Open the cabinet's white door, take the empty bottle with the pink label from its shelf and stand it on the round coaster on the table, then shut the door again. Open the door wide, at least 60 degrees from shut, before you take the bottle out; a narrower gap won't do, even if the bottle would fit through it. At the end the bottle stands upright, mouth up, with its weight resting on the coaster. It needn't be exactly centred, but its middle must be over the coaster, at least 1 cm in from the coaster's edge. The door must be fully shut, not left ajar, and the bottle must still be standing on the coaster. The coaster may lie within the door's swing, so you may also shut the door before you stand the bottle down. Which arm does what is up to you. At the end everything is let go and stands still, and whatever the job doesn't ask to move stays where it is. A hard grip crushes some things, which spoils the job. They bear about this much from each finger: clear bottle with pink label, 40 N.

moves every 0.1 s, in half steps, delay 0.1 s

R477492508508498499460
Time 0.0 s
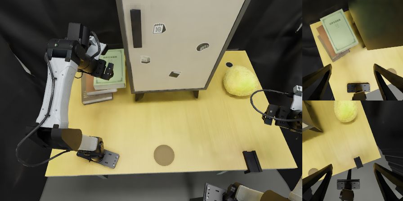C560 R621643312514590541595499470098 L453641366515588544595500468098

R454482517516496499460
R412464530532492496476
R383444540546492496495
R370434546554494496500
R375430551557500498500
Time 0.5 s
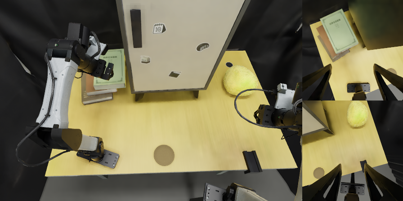C560 R604640316509584554598501481055 L453641366515588544595500468098

R385430558557506500500
R388430563559508499500
R390426563561512501500
R392420563564512503500
R392414563564514504500
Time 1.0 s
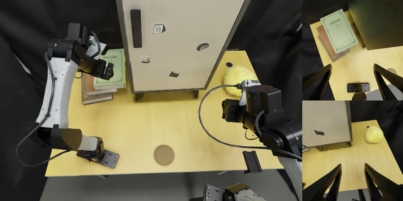C560 R574632324502564577600503495055 L453641366515588544595500468098

R390416565564514504500
R386416564562512505500
R383414560562510505500
R380408555562508505500
R377406549562506505500
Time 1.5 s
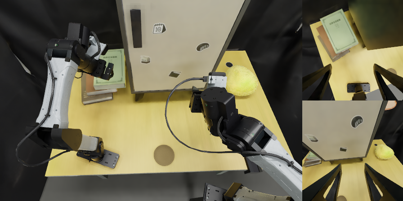C560 R546622334499537593600502500055 L453641366515588544595500468098

R374406546560504505500
R373402542558504506500
R373394538558502508500
R372384532559500510500
R376380535559500511500
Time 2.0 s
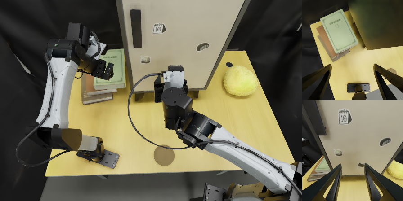C560 R516614344495508600600498505055 L453641366515588544595500468098

R381382538557498510500
R419398544545500510500
R451416544532500508500
R484434523520500507500
R498448509513498506500
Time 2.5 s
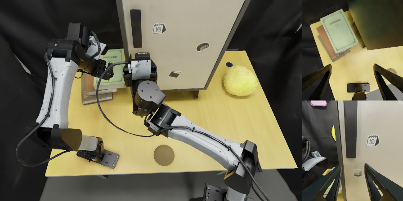C560 R495602353493484598600498506055 L453641366515588544595500468098

R504468501509500504500
R500478500507498503500
R498480498507498503500
R498480498507498503500
R498482498
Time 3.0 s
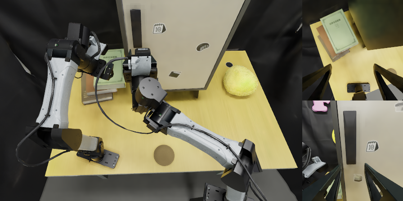C560 R495599354494481598600499506055 L453641366515588544595500468098

R498488500
hold
R496504503
R498506502
R500504502
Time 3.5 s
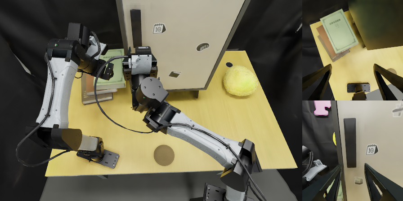C560 R495597354493478597600501507055 L453641366515588544595500468098

hold
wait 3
R497500517494500499500
R494498534489500498500
R491498550484500499500
R489508559479500496500
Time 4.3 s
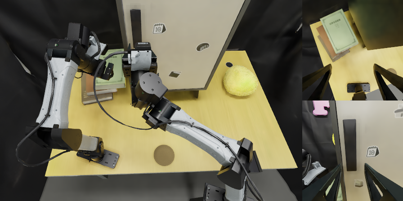C560 R495594357494479598600502506055 L453641366515588544595500468098

R487522549479498494500
R485534537480498491500
R486540521484498491500
R488532510489498494500
R491524504491498498500
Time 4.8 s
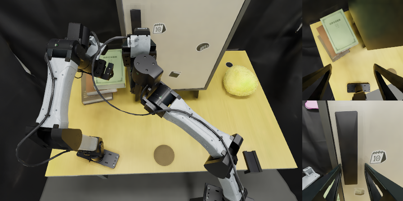C560 R494594365495486599600501505055 L453641366515588544595500468098

R494514501
R496510501
R496508501
R496508501
R496504501
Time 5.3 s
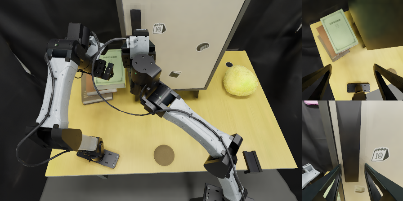C560 R494595365494489599600500506055 L453641366515588544595500468098

hold
hold
hold
hold
hold
R502498500500500500460
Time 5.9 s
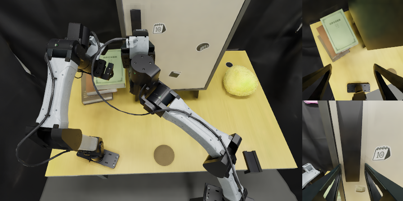C560 R493596366494489599600500506055 L453641366515588544595500468098

R502498500500500500460
R502498500500500500476
R504498497500502500482
R504500499500502500482
R504498499500502500482
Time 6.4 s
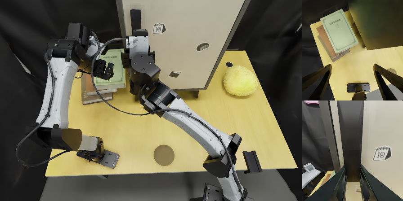C560 R493596366494489599600500507029 L453641366515588544595500468098

R505498493500498500490
R503500485
R508500468500490500490
R514498453500486500490
R522500421500474500490
R530498397500466500490
R545500378500460500490
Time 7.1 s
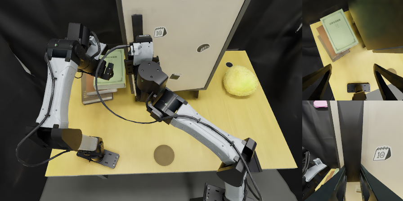C560 R495596357483489598598500517029 L453641366515588544595500468098

R554498374500460500490
R565498376500460500490
R573498379500460500490
R584498381500460500490
R590498384500460500490
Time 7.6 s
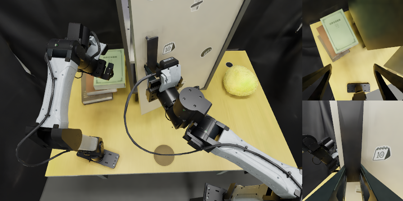C560 R503596336456489589590500544029 L453641366515588544595500468098

R600498392502460498490
R605498397502458498490
R607500405502458498490
R606502411502458498490
R600502427502464498490
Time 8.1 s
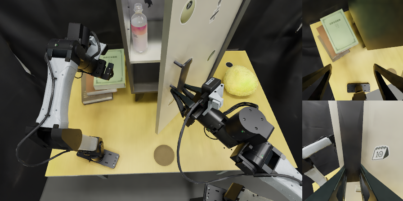C560 R523596314429489569570500572029 L453641366515588544595500468098

R594504438502468498490
R587504451502472498490
R582506458502476500490
R577506465502478500490
R574506472502480500490
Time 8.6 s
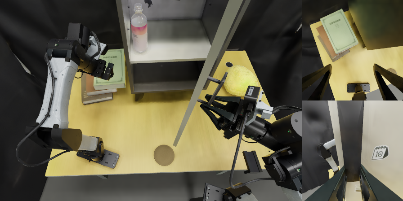C560 R540596304414490550550500587029 L453641366515588544595500468098

R565506478502484500490
R556504484502488500490
R535504490
R517504495
R508504499
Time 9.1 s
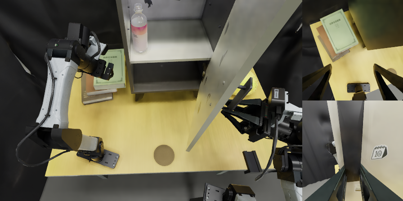C560 R551596300408491539539500592029 L453641366515588544595500468098

R506504499
R504504499502506502490
R504504499502506502490
R504504501500506502490
R504504501
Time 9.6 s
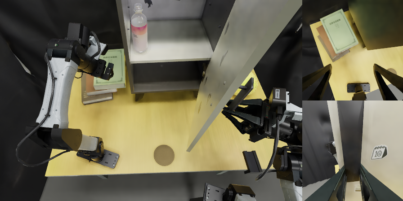C560 R552596300408490539539500592029 L453641366515588544595500468098

R504504499
R504504499
R504504501
R504504499
R504504499
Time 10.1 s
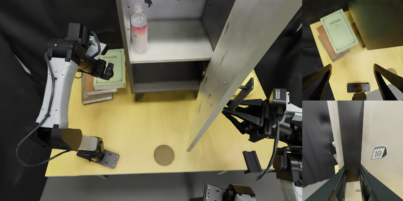C560 R552596300409490539539500592029 L453641366515588544595500468098

R502504500 L515486495510500498460
R502504500 L530472488519500494460
R502504500 L559444477539498489471
R502504500 L574420472554494484491
R502504500 L583406475563490480495
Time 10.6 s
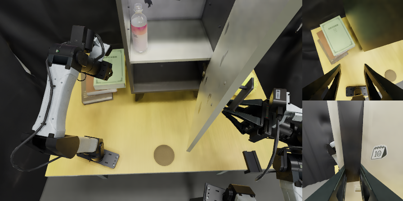C560 R552596300409490540540500592029 L460637362519583553593502464052

R502504500 L577402486565484478500
R502504500 L569406501561476477500
R502504500 L563408511559470477500
R502504500 L560402515559466477500
R502504500 L556398516561464477500
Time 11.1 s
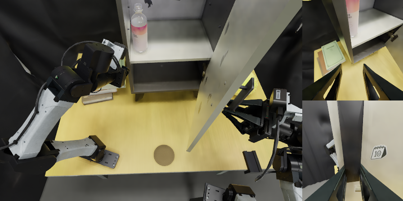C560 R552596300409490540540500592029 L480621354530555578592505461050

R502504500 L559388522562458474500
R502504500 L564380525564454474500
R502504500 L568376538558446475500
R502504500 L565370545554442476500
R502504500 L531378570547436477500
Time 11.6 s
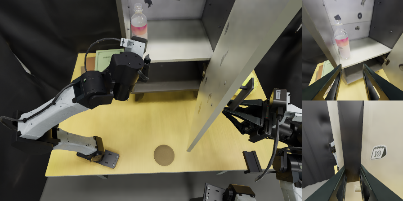C560 R552596300409489540540500592029 L499604357520520596597506478050

R502504500 L502394587539434481500
R502504500 L466416590527440483500
R502504500 L449440589518448487500
R502504500 L455464567511462492500
R502504500 L467478551506474497500
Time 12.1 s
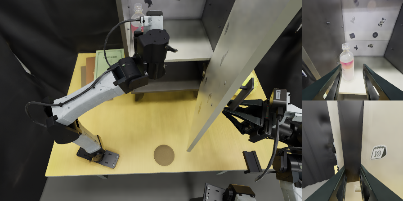C560 R552596300409489540540500591029 L501591374486502599599500514050

R502504500 L485486527504486499500
R502504500 L494490513502492500500
R502504500 L499492504
R502504500 L499494504
R502504500 L501494504
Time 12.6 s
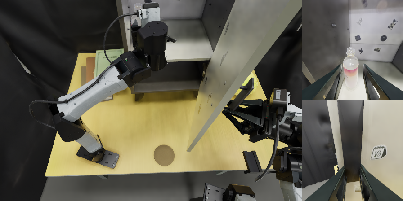C560 R552596300409489540540500591029 L498590379478500598598499522050

R502504500 L501494504
R502504500 L501496504
R502504500
R502504500
R502504500
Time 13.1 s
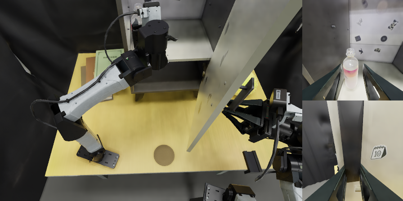C560 R552596300409489540540500591029 L498589379477500597597499523050

R502504500
R502504500
R502504500
R502504500
R502504500 L493498520500494500500
R502504500 L487496539500488500500
R502504500 L478496567500486500500
R502504500 L475500584498486502500
R502504500 L481502573498492502500
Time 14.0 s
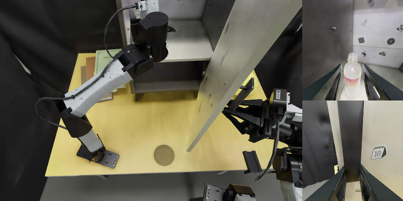C560 R552596300409489540540500591029 L494588387469499595595498531050

R502504500 L492504554
R502504500 L505506528496506503500
R502504500 L508504511498508502500
R502504500 L509504504498508502500
R502504500 L509506502498506502500
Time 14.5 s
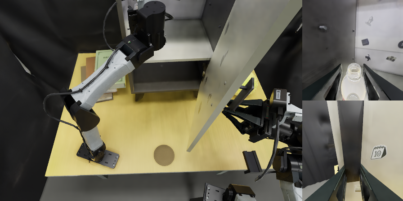C560 R552596300409489540540500591029 L492587396465499594594498535050

R502504500 L506506501
R502504500 L506506501
R502504500 L504506501
R502504500 L504508499
R502504500 L502506500
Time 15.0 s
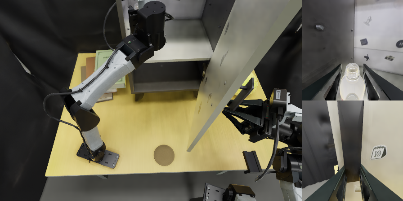C560 R552596300409489540540500591029 L492588396467499594594498533050

R502504500
R502504500 L495494497
R502504500 L495494495
R502504500 L495494495
R502504500 L495494495500500498495
R502504500 L495494497500500498495
R502504500 L497496496500500498492
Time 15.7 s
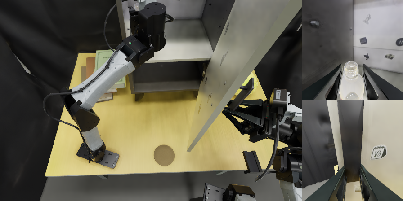C560 R552596300409489540540500591029 L493589396467500594594500533046

R502504500 L498494498502500498492
R502504500 L498492498504500497492
R502504500 L498492498503500495492
R502504500 L498492498503500495492
R502504500 L500494498502500498492
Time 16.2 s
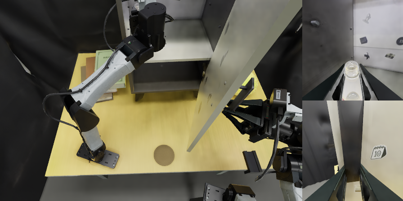C560 R552596300409489540540500591029 L493589396467500594594501533032

R502504500 L500496500502500498492
R502504500 L500498500502500498492
R502504500 L500498500502500498495
R502504500 L500498500502500500495
R502504500 L502490498500500500506
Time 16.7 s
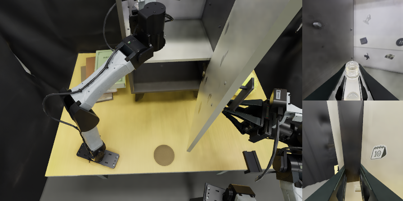C560 R552596300409489540540500591029 L492588396467500594594499533027

R502504500 L501482496
R502504500 L508472476498504500500
R502504500 L520476464497508505500
R502504500 L541498425494520509500
R502504500 L555512388492530512500
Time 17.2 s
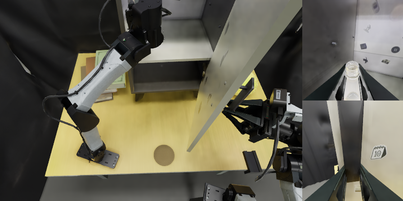C560 R552596300409489540540500591029 L493581391470498595595494530027

R502504500 L552520360494536509500
R502504500 L541522356495536507500
R502504500 L531556370497532507500
R502504500 L532588384498530509500
R502504500 L532616397498530511500
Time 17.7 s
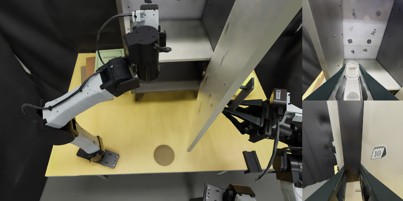C560 R552596300409489540540500591029 L502584362499499600600495501027

R502504500 L530616399499530506500
R502504500 L524612400500530502500
R502504500 L520608399500530500500
R502504500 L518608399500532500500
R502504500 L518610399500534500500
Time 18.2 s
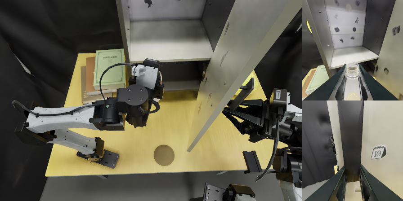C560 R552596300409489540540500591029 L507605342524500597597499476027

R502504500 L518612397500536500500
R502504500 L518614397500538500500
R502504500 L518614397500540500500
R502504500 L516614397500540500500
R502504500 L515612395500542498500
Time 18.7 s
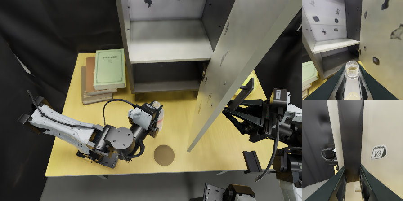C560 R552596300409489540540500591029 L511630317555500583583500445027

R502504500 L515612395500544498500
R502504500 L512598410500538498500
R502504500 L511582425500534498500
R502504500 L512560443500526498500
R502504500 L510550453500522498500
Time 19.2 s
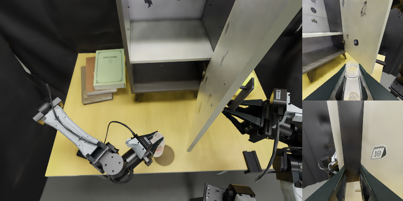C560 R552596300409489540540500591029 L513649298576500565565499424027

R502504500 L507534470500514500500
R502504500 L505524483502508502500
R502504500 L502518491505504503500
R502504500 L501520494505502507500
R502504500 L501524496508502509500
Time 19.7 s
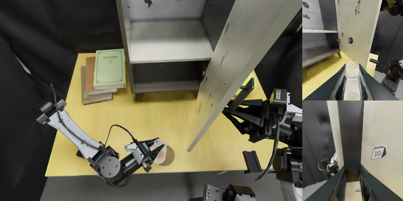C560 R552596300409489540540500591029 L514651294580499560560494420027

R502504500 L501526496508502511500
R502504500 L501524496508502509500
R502504500 L501516496505502507500
R502504500 L502510498
R502504500
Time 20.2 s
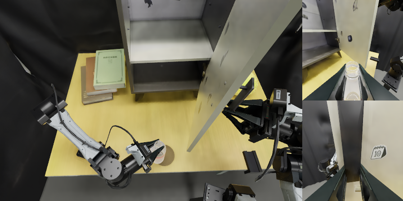C560 R552596300409489540540500591029 L514654293581500559559498419027

R502504500
R502504500
R502504500
R502504500
R487504505500506500490
R473504507500510500490
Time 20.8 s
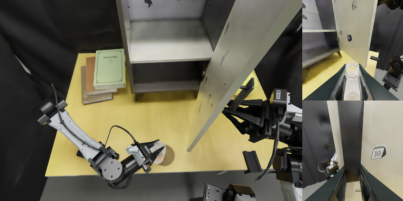C560 R552596300409489540541500591029 L514654293581500559559499419027

R456504516500520500490
R443502521500524498490
R436502526498526498490
R434502530497528496490
R431500533497528496490
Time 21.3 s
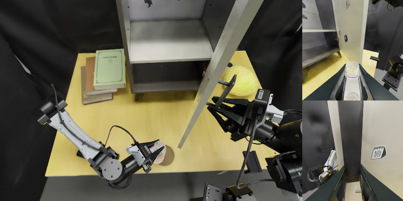C560 R542596303416487552552500585029 L514654293581500559559499419027

R429498535500530498490
R419494545500534498490
R411492557500538500490
R402492573500542500490
R398488584500546502490
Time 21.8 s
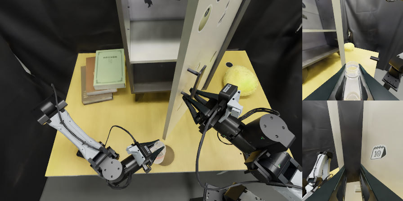C560 R527596311429488569570500571029 L514654293581500559559499419027

R398488598500548502490 L507504505502504500500
R402486610503548504490 L516510511502506500500
R412488616503546506490 L530518519502514498500
R418494617503544504490 L543524523502520498500
R429494621503544504490 L548534520502528498500
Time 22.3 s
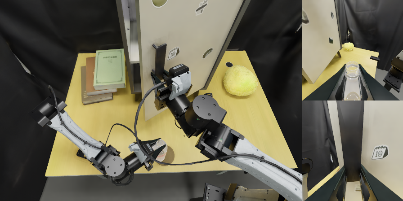C560 R508596329452491587587500549029 L516656295582500557557499418027

R436494628503546504490 L551540513502532498500
R448494628502542502490 L538538499499528496500
R456494626502540502490 L528528489499522492500
R471496599502530502490 L515512483498516488500
R479496575502520502490 L508502488495510487500
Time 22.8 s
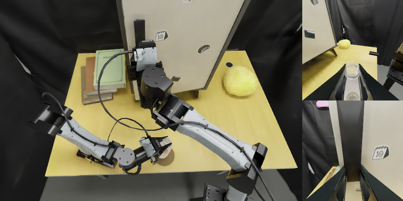C560 R495596356486490599599500514029 L524668300588504547547503412027

R486498547502510500490 L501494496495506487500
R490498536 L500492500498502488500
R492498524 L500498500498500490500
R493498516 L500500502499500492500
R492498514 L498500502499500492500
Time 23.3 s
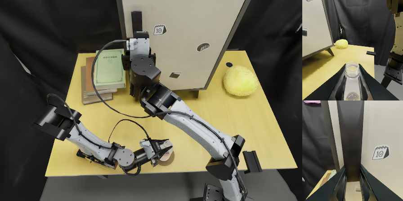C560 R494596363495490599600500505029 L524671299590502544544501410027

R492498514 L498504502
R492498514 L498504502
R492498514
R492500512 L498504502
R492500510 L498504502
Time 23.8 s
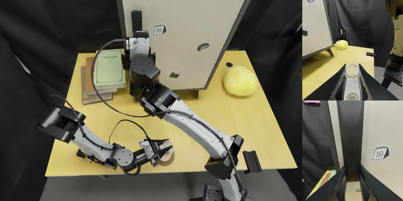C560 R494596364495490599600500505029 L524671299590499544544499410027

R491498508 L498504502
R493498507 L500504502
R493498505
R494498501
R494500501
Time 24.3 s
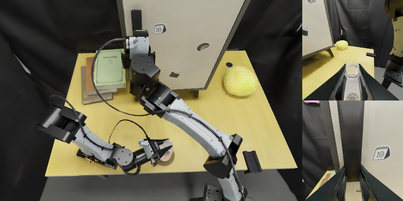C560 R494596365495490599600500505029 L524671299590498544544498410027

R496500499
R495500497
R495500497
R495500497
R495500497
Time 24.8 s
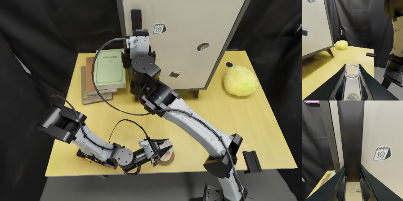C560 R494596366494490599600500506029 L524671299590498544544498410027

R497500496
R495500497
R497500496
R497500496
R497500496
R497500496500500500526 L500502500500500502540
R497500496500500500526 L500504500500500502540
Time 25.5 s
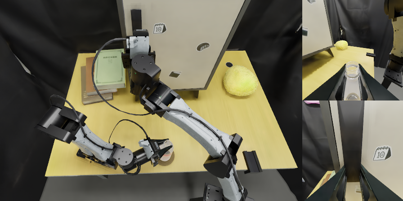C560 R493596366493489599600500507032 L524671299590499544544499410036

R499500494500502500519 L498496500500498500524
R503504493498506500500 L500488500
R507504495498508500500 L500484502499498494500
R512502498498510500500 L500484502499498494500
R509504496498508500500 L500484500499498494500
